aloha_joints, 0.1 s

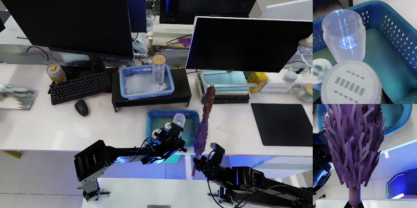R joints 79 34 42 -58 28 91, 121 -149 154, 56 44 -70, -22 -74 -64, 3. L joints -65 101 57 3 -30 -22, 264 -72 76, 70 -38 -60, -49 -87 -2, 53. Camera -88 29 953, 52 0 -85, 2 -100 2
[-1.135, 1.766, 0.999, 0.045, -0.522, -0.380, 0.61, 1.374, 0.590, 0.735, -1.018, 0.488, 1.594, 0.04]

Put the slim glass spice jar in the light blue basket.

[-1.114, 1.704, 1.027, -0.022, -0.459, -0.324, 0.14, 1.374, 0.590, 0.735, -1.018, 0.488, 1.594, 0.00]
